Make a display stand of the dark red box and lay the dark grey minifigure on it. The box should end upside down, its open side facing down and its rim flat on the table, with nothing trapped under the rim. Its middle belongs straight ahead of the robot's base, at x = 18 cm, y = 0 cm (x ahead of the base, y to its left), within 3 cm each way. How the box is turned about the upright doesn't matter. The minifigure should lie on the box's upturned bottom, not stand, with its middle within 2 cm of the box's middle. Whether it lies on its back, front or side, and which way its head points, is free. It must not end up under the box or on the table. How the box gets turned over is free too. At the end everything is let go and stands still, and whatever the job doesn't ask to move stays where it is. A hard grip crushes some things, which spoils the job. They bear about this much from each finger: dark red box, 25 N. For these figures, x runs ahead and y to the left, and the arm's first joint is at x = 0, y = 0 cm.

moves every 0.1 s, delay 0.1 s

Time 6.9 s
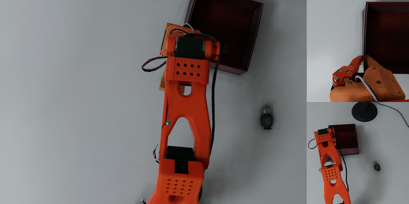C588 R517644278502596527596506472003

R498470501516512503498
R495474498516511504498
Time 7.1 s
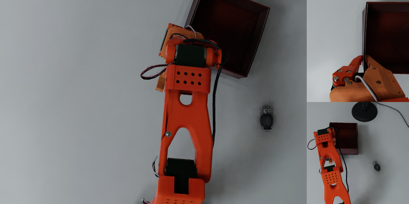C588 R517638278503592539591513462003

R493477497516510505498
R490478495517510506498
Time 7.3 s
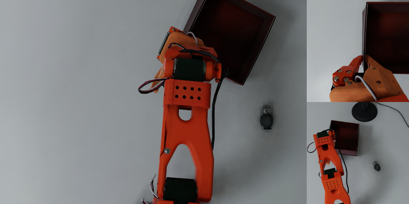C588 R516634277503588548587521456003

R488477494518509507498
R485476492520508509498
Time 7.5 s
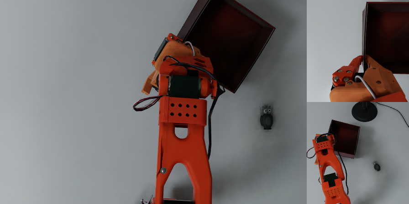C588 R514632276503583555584528453003

R484474490521508512498
R481473487522507515498
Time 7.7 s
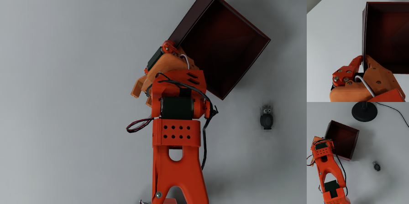C588 R511627274501575566577542452003

R479472485523506517498
R477474484523504519498
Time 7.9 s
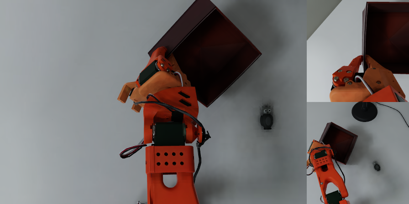C588 R507623271496564576568558455003

R477475484523502521498
R479479485521500522498
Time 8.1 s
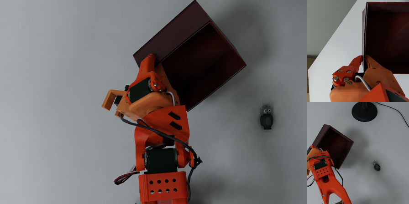C588 R503619268490551585556574463003

R480482486520499523498
R484489488517498523498
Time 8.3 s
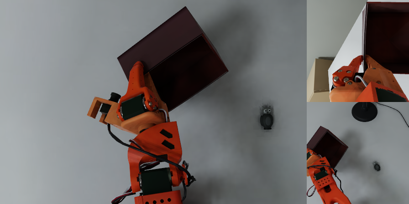C588 R499616265483537592542587473003

R486493490515498521498
R490498492513498518498
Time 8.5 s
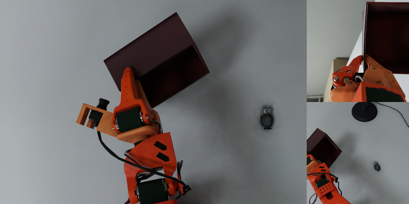C588 R496615263478524595528595483003

R493500494511498515498
R495504496507499513498
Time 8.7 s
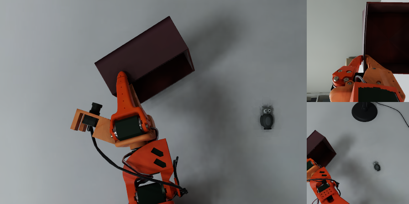C588 R495613262475511596516598493003

R496507498505498511498
R497507499504499508498
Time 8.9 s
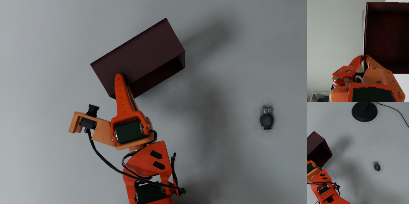C588 R495614261473504596508600498003

R498507499502499506498
R499505499501499504498
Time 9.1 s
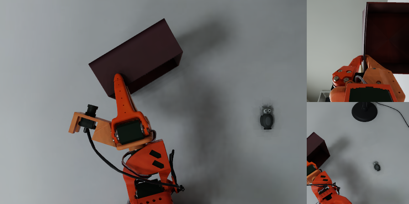C588 R494615261473501596503600500003

R499503499501499503498
hold
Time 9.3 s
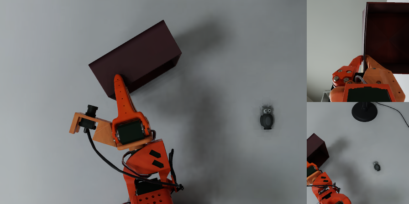C588 R494616261473499596500600501003

hold
hold
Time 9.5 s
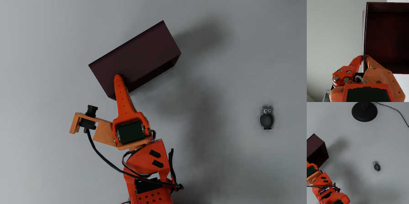C588 R494616261472499596500600501003

hold
hold
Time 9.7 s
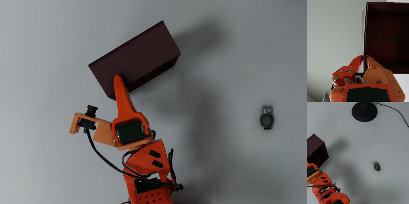C588 R494616261472499596500600501003

hold
hold
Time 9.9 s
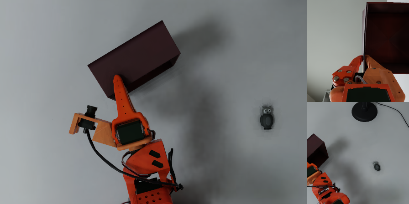C588 R494616261472499596500600501003

hold
R501503499
R502505498
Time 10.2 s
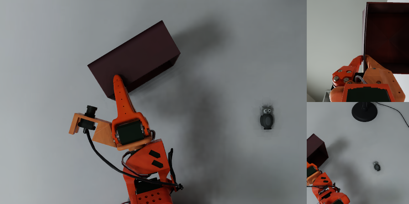C588 R494616261472498596500600502003

R502506498
R502506498499501500498
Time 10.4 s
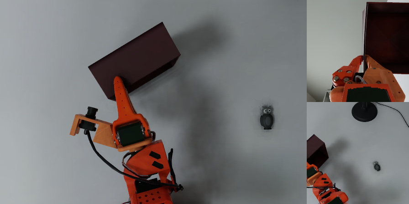C588 R494617260472498596500600502003

R503506497
R503506498
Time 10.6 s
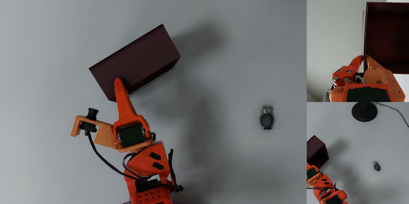C588 R494618260472498596500600502003

R502506499
R501507500
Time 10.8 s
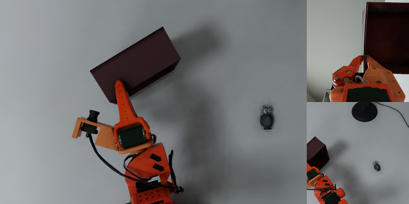C588 R495619259472498596500600502003

R501506500
R501508500
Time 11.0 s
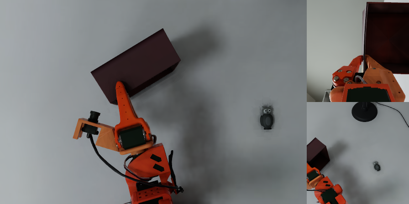C588 R495621259472499596500600501003

R502507501
R501508501
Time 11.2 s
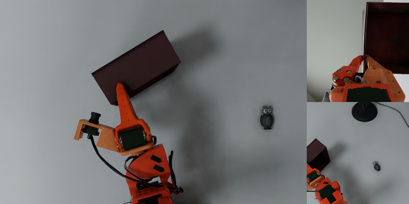C588 R495621259472497596499600503003

R501509501497501499498
R501511501497501499498
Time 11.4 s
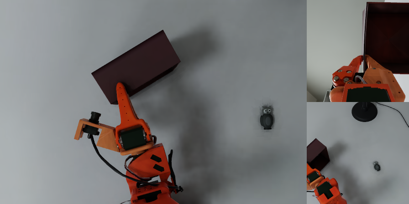C588 R495621259472495596499600505003

R501511501496501499498
R501513500494501498498
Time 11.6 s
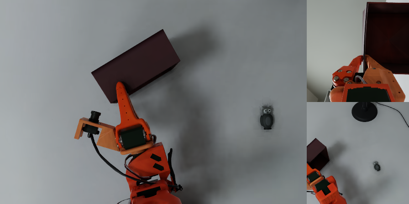C588 R495621259472494596498600506003

R501515500493501497498
R500500500500500500498
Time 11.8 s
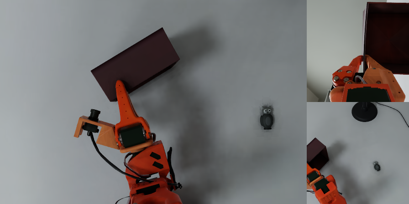C588 R494621260472493596498600506003

R500500500
R501504500
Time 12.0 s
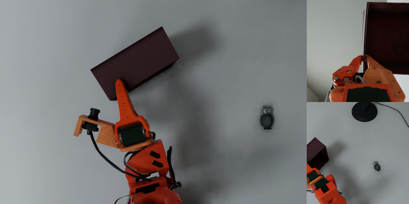C588 R494621260472493596498600506003

R501504500
R501508502491501497538
R502511504485501495538
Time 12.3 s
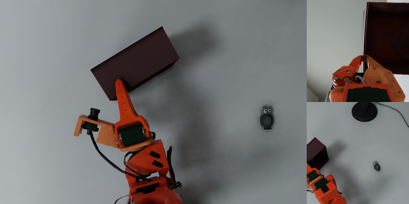C588 R494623261472499596500600501011

R504509504485502495529
R504505505487502496510
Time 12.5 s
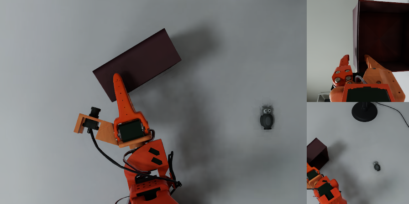C588 R494626261472513595503599488038

R504507505486502496500
R505507505487503496500
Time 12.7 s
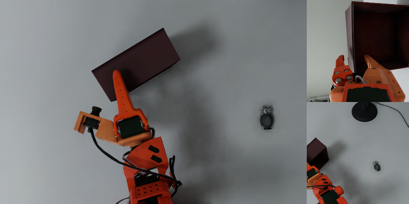C588 R495630261474530592508596471039

R504510505487502496500
R504513505487502496500
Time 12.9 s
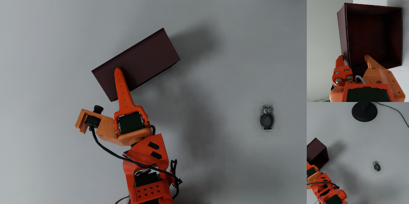C588 R495631262475535590509594467039

R504518503487502496500
R504524500487501496500
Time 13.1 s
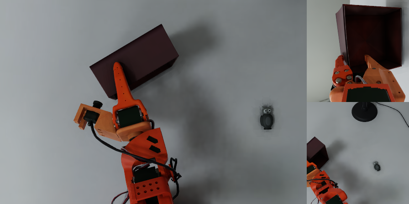C588 R494631264475537589510593464040

R504520498490501497500
R505517495491502498500
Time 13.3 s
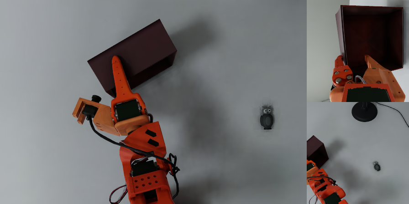C588 R494631265476538589510593463042

R509513488492503498500
R513511481492503498500
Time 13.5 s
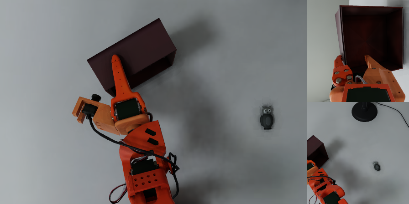C588 R495631264476539589510592463042

R515510477491504498500
R515508477490504497500
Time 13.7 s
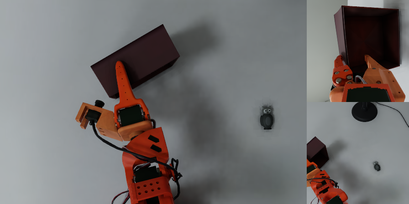C588 R497631261478541589510591461042

R514506478490504497500
R513506478490505498500
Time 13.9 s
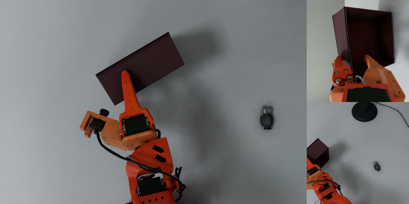C588 R499631257481546587510589455042

R513506478489505498500
R513506479490505498500
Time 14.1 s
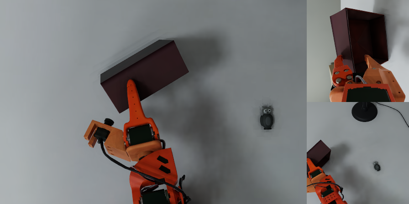C588 R501630254483550585510587451042

R509507487494504499500
R508508489493503499500
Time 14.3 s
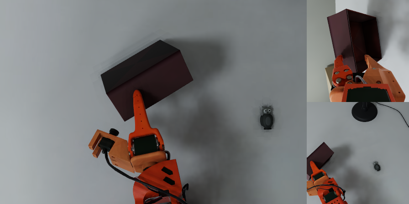C588 R503631251485553584510585448042

R509509486490504498500
R508507487491504498500
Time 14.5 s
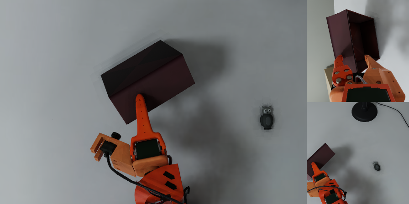C588 R504631249487555582509583446042

R506507491493503499500
R505508492492503499500
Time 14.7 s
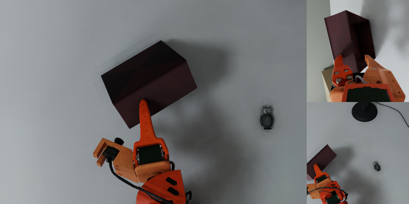C588 R504631247488558581509582443042

R506508491490503498500
R506508490489503498500
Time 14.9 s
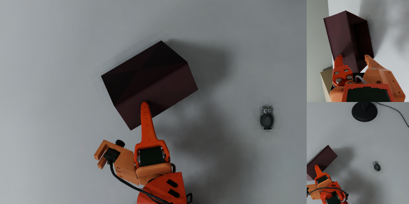C588 R505631246489561578509579440042

R506508489489503498500
R506508490489503498500
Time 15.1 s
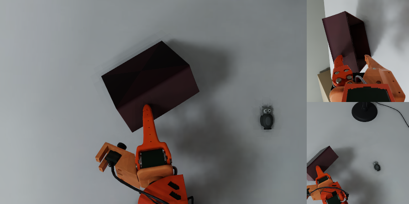C588 R506632244491565576508576436042

R505507493492502499500
R503507495494502499500
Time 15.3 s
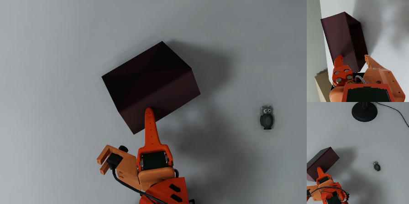C588 R506632244491566575508575435042

R502507496495501500500
R502507496495501499500
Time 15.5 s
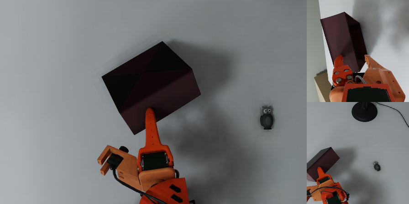C588 R506632244491566575508575434042

R502507497495501499500
R502507497495501499500
R502506497496501499500
R501505497496501500500
R501504498497501500500
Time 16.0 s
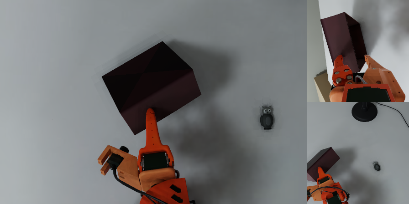C588 R506632244492566574508575434042

R501504499
R500503499
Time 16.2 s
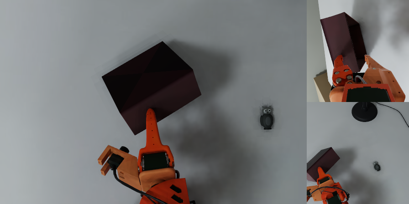C588 R507632244492566574508575434042

R500503498498500500540
R500503499498500500540
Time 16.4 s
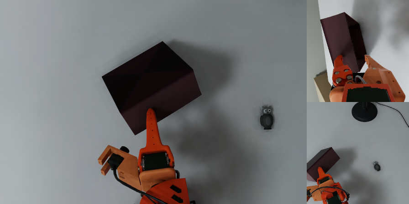C588 R507635242493572569508569428062

R500498502502500500540
R500492504506500500540
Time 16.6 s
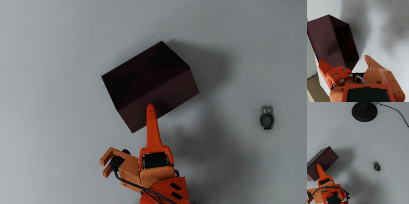C588 R507636242493574567508567426089

R499492504505500500532
R499494503504500501519
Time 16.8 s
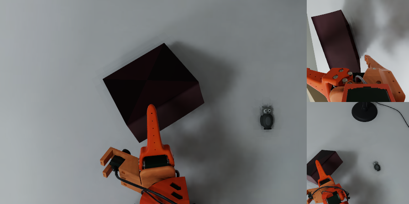C588 R507636242493573568508568427109

R500497501502500500506
hold
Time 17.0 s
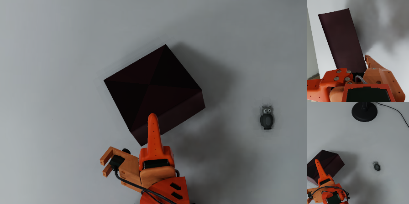C588 R507636242493573568508568427115

hold
hold
